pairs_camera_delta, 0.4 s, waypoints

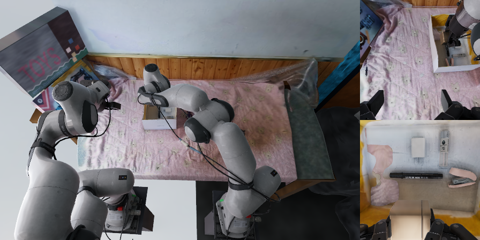R -191 -124 1307, -11 43 90, 4 90 -43, 52. L -350 -58 942, 5 9 99, 100 2 -5, 89. Camera 1157, 1 -55 -84

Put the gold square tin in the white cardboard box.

R: position x=-5 y=+23 z=+50 rotation rx=+0.2 ry=+0.2 rz=+0.2 grip=-40 | L: grip=+1
